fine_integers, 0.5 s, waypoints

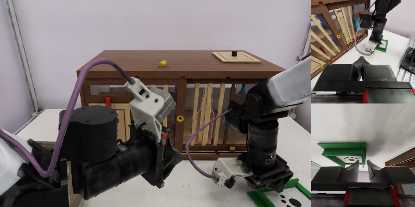R 268 -276 27, 4 -17 -98, 96 27 0, 28. L 200 -29 165, 66 -75 -9, -75 -66 -1, 0. Camera -145 6 425, 92 2 -40, 2 -100 0
26774,-27603,2711,18082,23949,-1643,2807,20008,-2871,16473,18022,-8249,16622,0

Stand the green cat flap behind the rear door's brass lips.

26688,-27586,2251,18046,23974,-1523,2768,19997,-2828,16372,18077,-8199,16612,0
